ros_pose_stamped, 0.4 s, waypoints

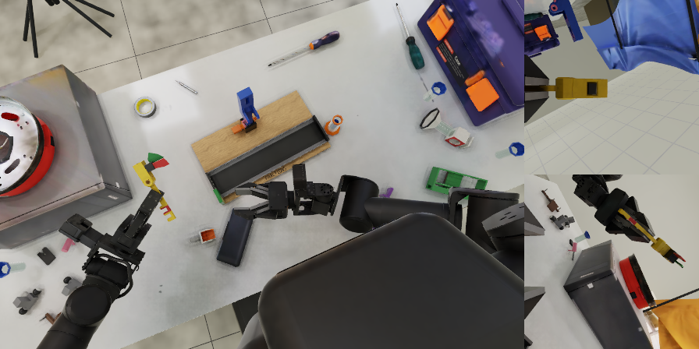R 250 75 141, 34 94 -4, 86 -33 -39, 49. L 306 235 267, 52 -80 32, -43 8 90, 6. Camera 158 49 893, 18 -7 -98, -36 -93 0
right_pose: {position: {x: 0.2496, y: 0.0751, z: 0.1410}, orientation: {x: -0.661, y: -0.288, z: -0.476, w: 0.504}}
right_gripper: {position: 0.0492}
left_pose: {position: {x: 0.3064, y: 0.2345, z: 0.2667}, orientation: {x: 0.580, y: 0.075, z: 0.351, w: 0.732}}
left_gripper: {position: 0.0061}

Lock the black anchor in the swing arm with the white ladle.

right_pose: {position: {x: 0.2166, y: 0.1229, z: 0.0930}, orientation: {x: -0.660, y: -0.500, z: -0.399, w: 0.394}}
right_gripper: {position: 0.0502}
left_pose: {position: {x: 0.3066, y: 0.2349, z: 0.2665}, orientation: {x: 0.580, y: 0.076, z: 0.351, w: 0.731}}
left_gripper: {position: 0.0000}
